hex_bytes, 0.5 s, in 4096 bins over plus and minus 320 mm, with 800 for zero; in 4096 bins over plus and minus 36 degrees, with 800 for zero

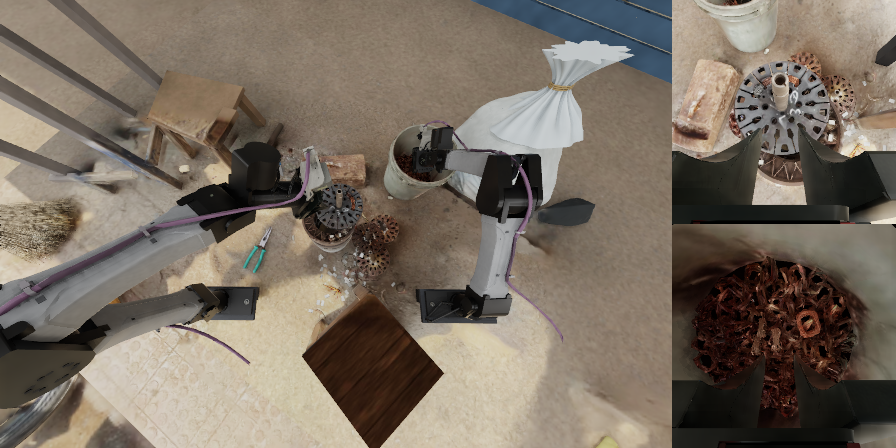R 355 767 447, -7 85 53, 99 0 13, 30. L -36 470 181, 81 53 26, 30 0 -95, 37. Camera 884, 0 97 24, 100 0 0

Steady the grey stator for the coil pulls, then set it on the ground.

97E7FD5B980D7E3802A8E8477FF8C47EA7E481B935
